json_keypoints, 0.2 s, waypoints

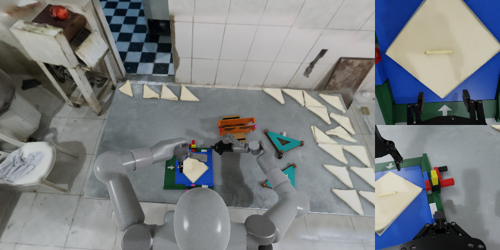R 496 -119 65, 19 90 -38, 98 -21 -1, 0. L 390 77 47, 0 0 -100, -100 1 0, 66. Camera 14 45 1227, 49 -1 -87, -1 -100 0
{"right": {"points": [473.2, -227.4, 111.1, 486.3, -116.8, 65.5, 505.9, -121.0, 65.3]}, "left": {"points": [389.7, 77.5, 167.3, 346.6, 77.7, 47.4, 432.5, 76.4, 47.3]}}

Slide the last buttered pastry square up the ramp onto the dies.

{"right": {"points": [473.2, -227.3, 111.0, 486.3, -116.6, 65.5, 505.8, -120.8, 65.3]}, "left": {"points": [390.7, 55.8, 164.4, 366.2, 56.1, 44.4, 415.1, 54.9, 44.4]}}
